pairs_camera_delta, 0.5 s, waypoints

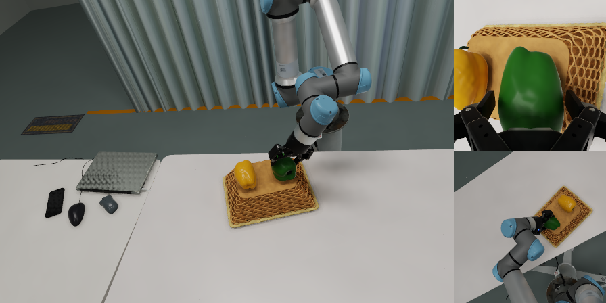R 198 45 1183, -28 57 77, 95 1 33, 88. Camera 1039, -20 -69 -70

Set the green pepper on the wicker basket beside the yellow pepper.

position x=+7 y=-53 z=-65 rotation rx=-0.3 ry=+0.0 rz=+0.1 grip=+1
